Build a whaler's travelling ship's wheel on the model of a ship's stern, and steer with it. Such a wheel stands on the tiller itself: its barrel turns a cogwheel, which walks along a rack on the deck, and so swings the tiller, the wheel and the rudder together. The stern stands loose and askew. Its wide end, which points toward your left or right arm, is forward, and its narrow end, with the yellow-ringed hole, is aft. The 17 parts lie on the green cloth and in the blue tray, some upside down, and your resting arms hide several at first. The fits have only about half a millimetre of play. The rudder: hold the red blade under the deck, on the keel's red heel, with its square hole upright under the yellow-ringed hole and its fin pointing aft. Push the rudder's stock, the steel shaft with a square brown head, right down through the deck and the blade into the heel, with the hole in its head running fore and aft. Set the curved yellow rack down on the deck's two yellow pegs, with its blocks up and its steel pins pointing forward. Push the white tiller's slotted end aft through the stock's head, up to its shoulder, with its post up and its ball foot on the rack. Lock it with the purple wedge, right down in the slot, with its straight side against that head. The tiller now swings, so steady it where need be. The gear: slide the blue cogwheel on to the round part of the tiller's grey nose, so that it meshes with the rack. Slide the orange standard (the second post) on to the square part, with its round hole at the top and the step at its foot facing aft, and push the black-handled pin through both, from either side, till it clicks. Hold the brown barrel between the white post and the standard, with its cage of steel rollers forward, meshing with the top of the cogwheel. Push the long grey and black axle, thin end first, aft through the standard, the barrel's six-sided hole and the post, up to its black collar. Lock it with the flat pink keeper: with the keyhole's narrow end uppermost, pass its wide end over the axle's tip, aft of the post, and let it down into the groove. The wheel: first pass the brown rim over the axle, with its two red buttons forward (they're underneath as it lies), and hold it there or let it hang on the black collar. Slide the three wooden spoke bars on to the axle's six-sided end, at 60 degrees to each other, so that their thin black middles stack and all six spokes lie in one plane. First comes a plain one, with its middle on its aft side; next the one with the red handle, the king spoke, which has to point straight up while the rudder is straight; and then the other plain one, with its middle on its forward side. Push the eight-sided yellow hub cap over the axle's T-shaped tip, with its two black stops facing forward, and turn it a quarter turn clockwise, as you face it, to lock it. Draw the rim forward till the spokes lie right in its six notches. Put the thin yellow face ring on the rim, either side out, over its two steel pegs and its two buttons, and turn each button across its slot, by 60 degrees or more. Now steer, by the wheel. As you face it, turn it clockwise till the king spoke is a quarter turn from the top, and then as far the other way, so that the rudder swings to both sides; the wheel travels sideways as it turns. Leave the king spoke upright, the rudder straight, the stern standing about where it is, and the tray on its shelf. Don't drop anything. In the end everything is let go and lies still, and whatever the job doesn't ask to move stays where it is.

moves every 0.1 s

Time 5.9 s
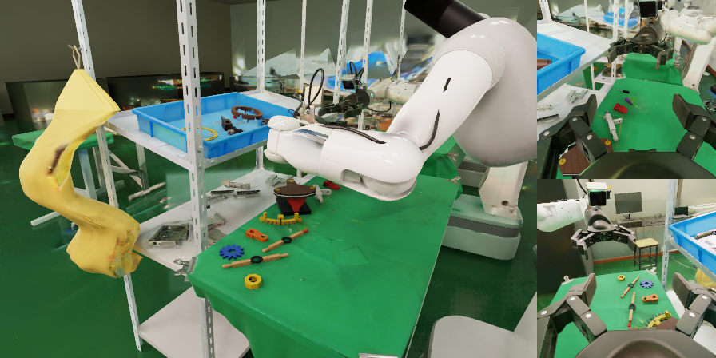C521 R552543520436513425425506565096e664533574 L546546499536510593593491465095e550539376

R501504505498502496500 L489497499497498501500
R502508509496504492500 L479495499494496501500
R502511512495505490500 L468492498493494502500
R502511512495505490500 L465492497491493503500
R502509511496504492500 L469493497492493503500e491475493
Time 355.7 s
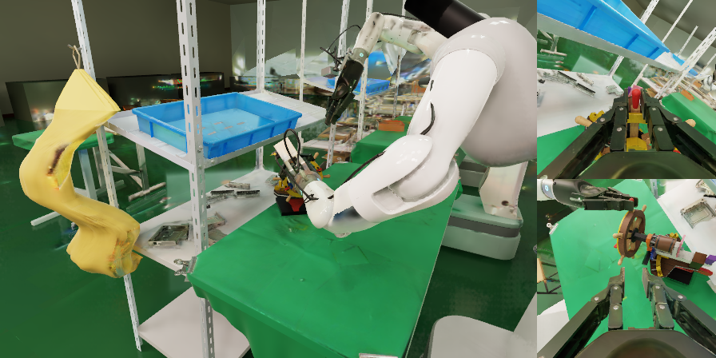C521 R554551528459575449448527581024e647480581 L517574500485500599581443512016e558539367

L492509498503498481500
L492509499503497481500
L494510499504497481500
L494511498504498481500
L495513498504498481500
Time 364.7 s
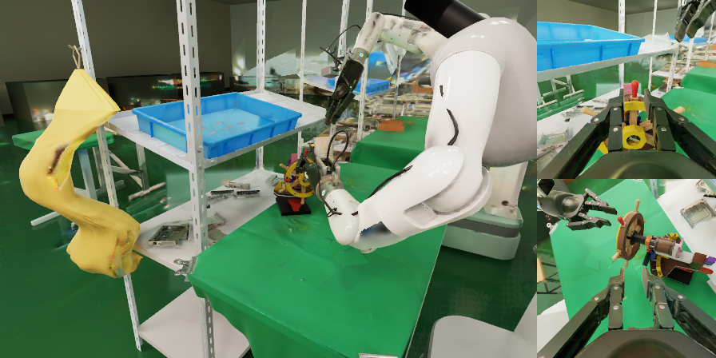C521 R554551528459575449448527581024e647480581 L531570494489493599599497511026e568541362

L501501479
L501501483
L500500486
L500500492
L499500494
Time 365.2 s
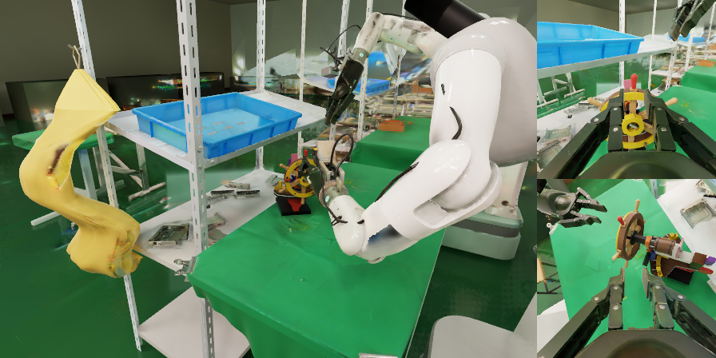C521 R554551528459575449448527581024e647480581 L532571486489493599599498511026e569539360

L500500493
L500500492
L500500492
L499500492
L499500493
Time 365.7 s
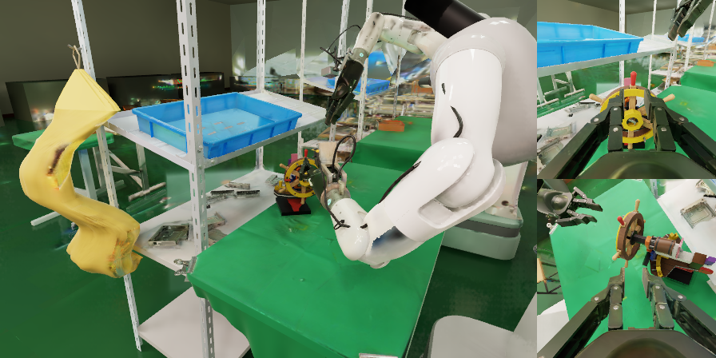C521 R554551528459575449448527581024e647480581 L533571482489493599599498511026e569538359

L499500496
L499500498
hold
hold
hold
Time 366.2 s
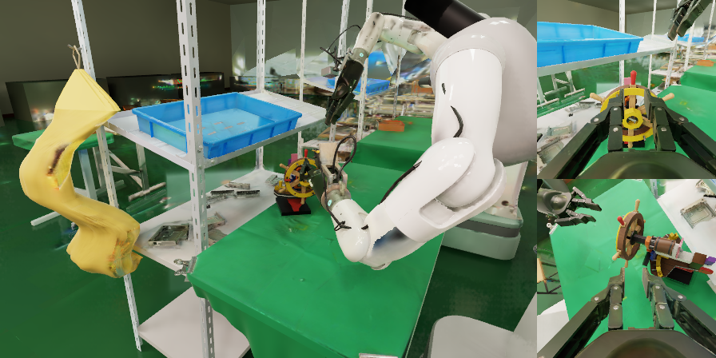C521 R554551528459575449448527581024e647480581 L533571482489493599599498511026e570538359

hold
hold
hold
hold
hold
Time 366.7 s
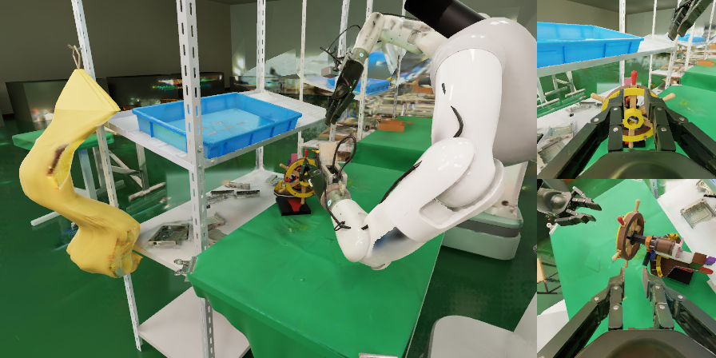C521 R554551528459575449448527581024e647480581 L533571482488493599599498511026e570538359

hold
hold
hold
hold
hold
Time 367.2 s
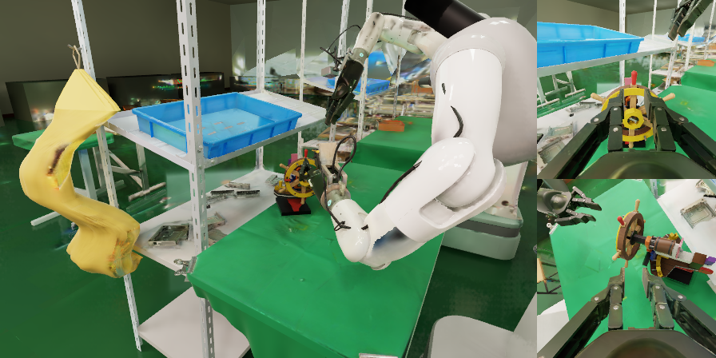C521 R554551528459575449448527581024e647480581 L532571482488493599599498511026e570538359

done
